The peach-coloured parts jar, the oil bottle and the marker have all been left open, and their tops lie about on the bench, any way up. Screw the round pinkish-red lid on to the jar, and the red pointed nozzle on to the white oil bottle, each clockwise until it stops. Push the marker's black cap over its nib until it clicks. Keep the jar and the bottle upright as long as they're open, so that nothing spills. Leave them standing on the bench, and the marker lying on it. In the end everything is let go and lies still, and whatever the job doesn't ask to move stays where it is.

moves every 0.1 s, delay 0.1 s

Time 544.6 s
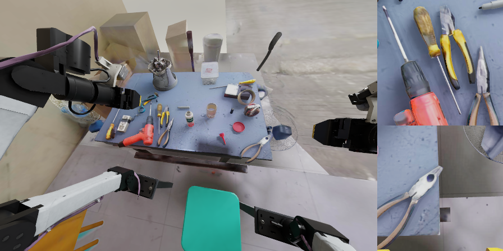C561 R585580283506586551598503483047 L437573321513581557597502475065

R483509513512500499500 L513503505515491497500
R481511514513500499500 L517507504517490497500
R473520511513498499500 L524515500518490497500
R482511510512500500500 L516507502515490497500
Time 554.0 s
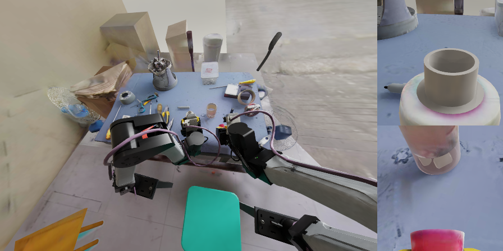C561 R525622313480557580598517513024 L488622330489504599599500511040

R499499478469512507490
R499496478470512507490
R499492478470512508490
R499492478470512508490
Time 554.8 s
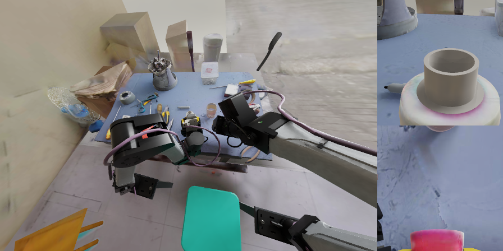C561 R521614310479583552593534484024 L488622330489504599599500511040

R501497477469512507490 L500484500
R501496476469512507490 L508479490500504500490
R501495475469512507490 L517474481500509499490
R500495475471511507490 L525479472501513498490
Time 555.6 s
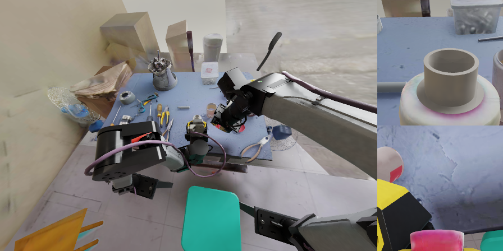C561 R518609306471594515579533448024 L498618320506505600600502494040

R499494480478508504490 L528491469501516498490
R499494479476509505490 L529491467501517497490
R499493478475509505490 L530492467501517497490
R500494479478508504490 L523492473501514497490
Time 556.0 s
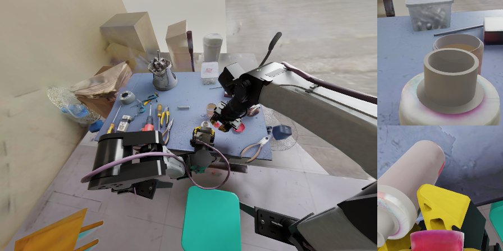C561 R517607305465594502573528438024 L507618310523506597597503477040

R499493478476509505490 L521496476501512497490
R495491478474509507490 L521499478500512497490
R494492479478507506490 L517500482500510498490
R494494476475507507490 L514502487500508497490
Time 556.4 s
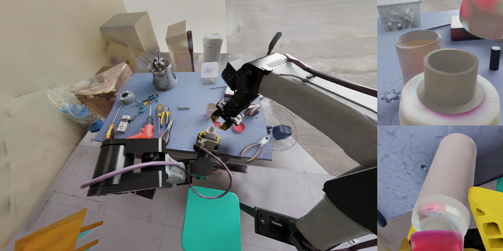C561 R517606305461592494566523429024 L512618304532505595595502468040

R495494474473508507490 L511503491501505496490
R494494477470510508490 L508506494501503496490
R495496478469512508490 L506505495501502497490
R497499478474509506490 L505498496500502496490
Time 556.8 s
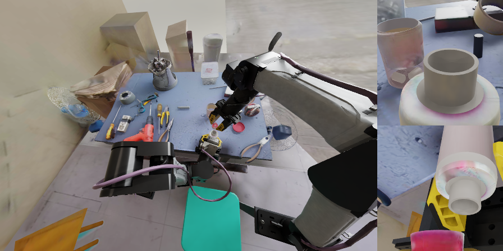C561 R514605303451585479558514420024 L515622301537506593593503463040

R498501479480506503490 L504498496500502497490
R498501482485504502490 L504498496
R499504482487503501490 L504498496
R501508483487502500490 L504498496
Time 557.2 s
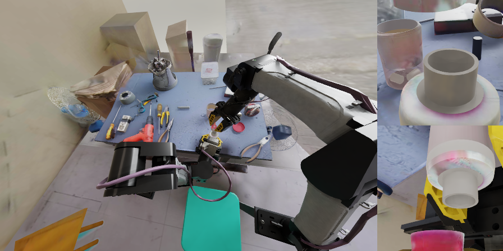C561 R513606302446580473553507416024 L515622301537505593593501463040

R501510485488502500490 L503498496
R501506487490502499490 L503498496
R502504487490502499490 L503498497
R502501487491502499490 L501498499
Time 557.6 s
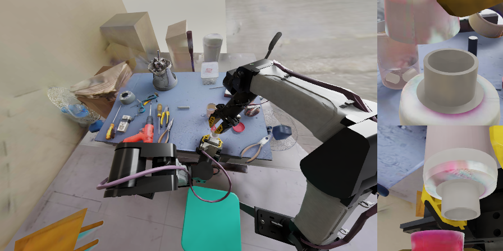C561 R513608301445578471553505415024 L516622301539505592592501461040

R502501486491501499490
R502501486490501499490
R502500486491501499490
R502500487491501499490
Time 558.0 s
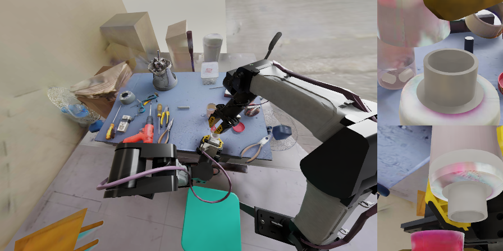C561 R513608300445578470552505415024 L516622300540505592592500460040

R502500489493501499490
R502500492495501499490
R501500495497500499490
R501500498
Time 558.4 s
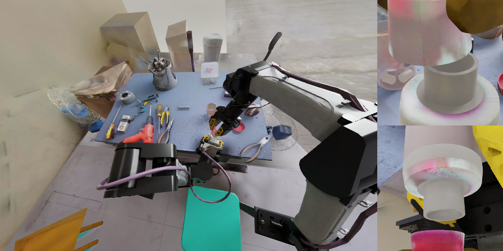C561 R513609298445576466552499414024 L516622300540505592592500460040

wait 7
R500499502
hold
R502499503
R504499505
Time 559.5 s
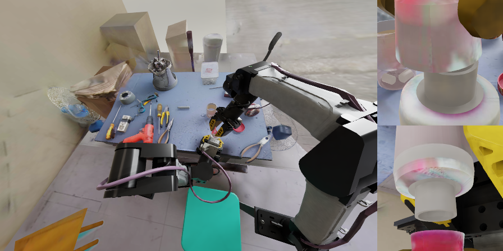C561 R513609297445576465551497414024 L516622300540505592592500460040

R505500505
R504500502
R503500499
R501500498
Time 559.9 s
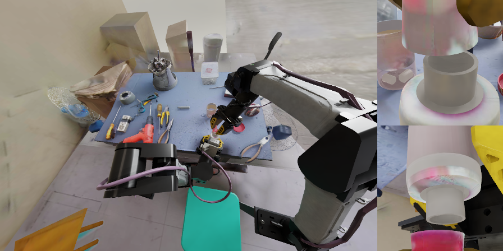C561 R514609299445576466551498414024 L516622300540505592592500460040

R501500498
hold
R501500498
hold
R502500498
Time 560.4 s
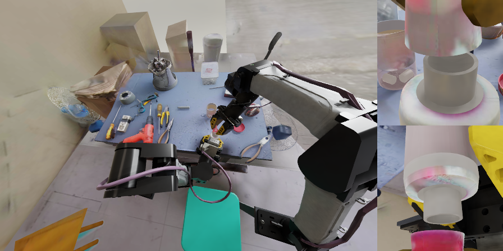C561 R514609299445576465551498414024 L516622300540504592592500460040

R502500498
R502500498
R502500498
R502503498
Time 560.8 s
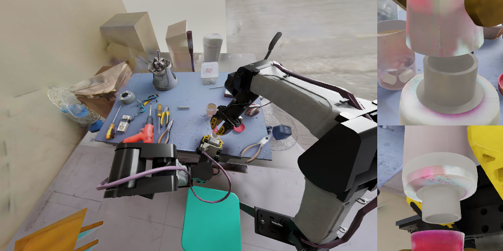C561 R514609298445576465552498414024 L516622300540504592592500460040

R502505498
R502508498
R502509499
R501510501
R501510502
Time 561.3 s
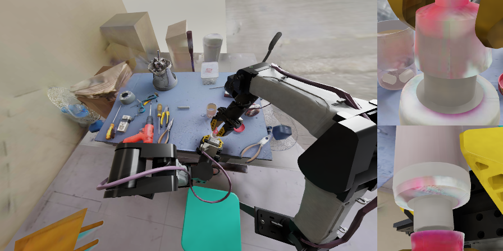C561 R515610298445576464552497414024 L516622300540505592592500460040

R501508501
R501506500
R501504500
R501504500
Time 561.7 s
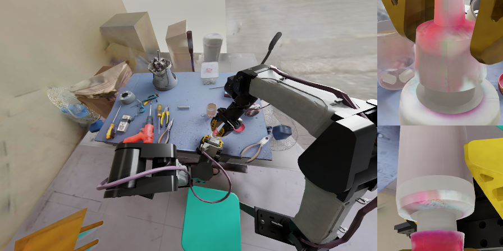C561 R515612298445576465552497414024 L516622300540505592592500460040

R501503500
R501503500
R501502500
hold
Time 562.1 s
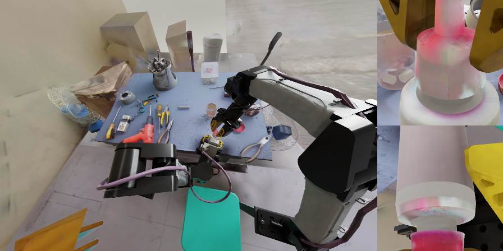C561 R515613298445576465552497414024 L516622300540505592592500460040

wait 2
L500501500
hold
L500501500500500500514
L500501500500500500508
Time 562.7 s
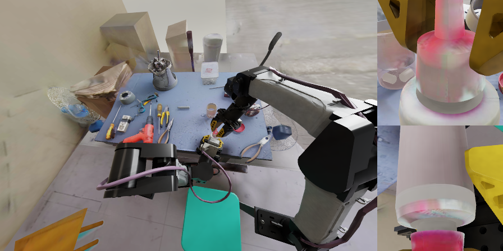C561 R515613298445576465552497414024 L516622300540505592592501460040

L500501500500500500505
L500503500
L500504500
L500504500
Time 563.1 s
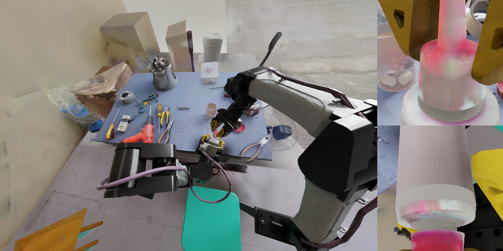C561 R515613298445576465552497414024 L516621300540504592592499460048

L500504500
L501504502
L502504504
L502504503
L501505503
L500506502500501503479
L500506502500501503479
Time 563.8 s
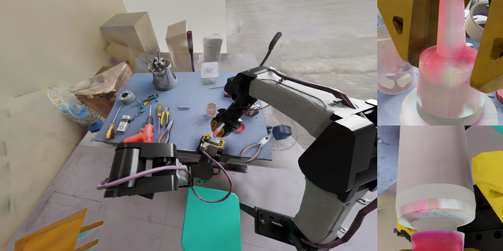C561 R515613298446576465552498414024 L517621301539503592592498461045

L500506502500501503486
L500506501500501503487
L500506501500500503487
L500506502
L500505501
L499505501
L499505500
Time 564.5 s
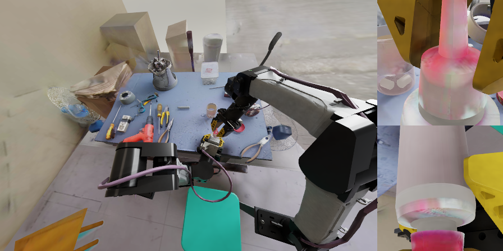C561 R515613298446576465552498414024 L517621301539503592592498461041

L499505500
L499505500
L499505500
L499505500
L499505500
L499504500
L499504500
L499503500
L499503500
L499503500
L499503500
L499503500
L499503500
L499503500
L499503500
L499503500
R499500500500500500539 L499503500
R499500500500500500539 L499503500
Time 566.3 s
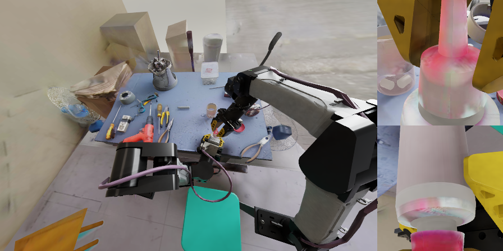C561 R515613298446576465552498414024 L517621301539503592592498461041

R500500500500500500526 L499503500
L499503500
L499503500
L499503500
R500496501503499496500 L499501500
R501493501506497492500 L499500500
R501493501506498492500
